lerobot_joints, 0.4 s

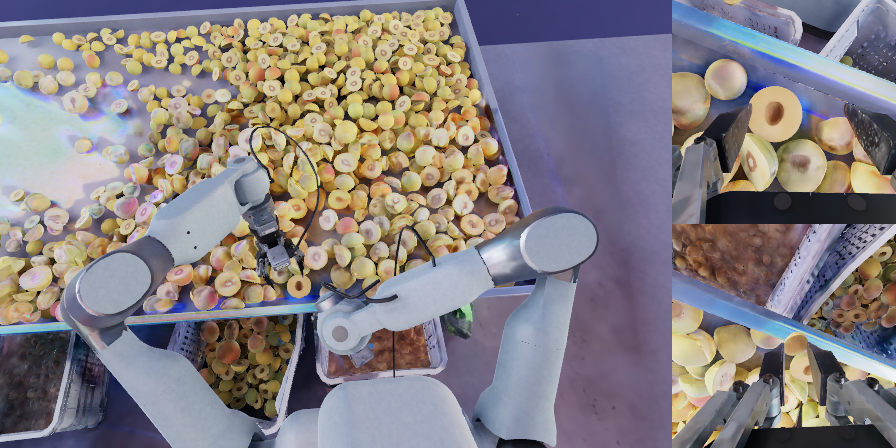R joints -122 -76 106 125 -3 6 -69, 309 63 490, 33 12 -94, -46 89 -5, 20. L joints 121 58 -71 -82 -55 -41 86, 389 156 486, -49 -19 -85, -38 93 1, 74. Camera 76 51 1461, 43 -3 -90, -8 -100 -1
{"right_j1.pos": -122.4, "right_j2.pos": -76.3, "right_j3.pos": 106.0, "right_j4.pos": 125.4, "right_j5.pos": -3.1, "right_j6.pos": 5.6, "right_j7.pos": -69.4, "right_grip.pos": 20, "left_j1.pos": 120.7, "left_j2.pos": 58.4, "left_j3.pos": -70.9, "left_j4.pos": -82.5, "left_j5.pos": -55.2, "left_j6.pos": -40.9, "left_j7.pos": 85.8, "left_grip.pos": 73}

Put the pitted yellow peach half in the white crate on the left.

{"right_j1.pos": -122.4, "right_j2.pos": -76.3, "right_j3.pos": 106.0, "right_j4.pos": 125.4, "right_j5.pos": -3.1, "right_j6.pos": 5.6, "right_j7.pos": -69.4, "right_grip.pos": 15, "left_j1.pos": 123.1, "left_j2.pos": 61.4, "left_j3.pos": -71.7, "left_j4.pos": -78.3, "left_j5.pos": -56.4, "left_j6.pos": -43.6, "left_j7.pos": 87.0, "left_grip.pos": 73}
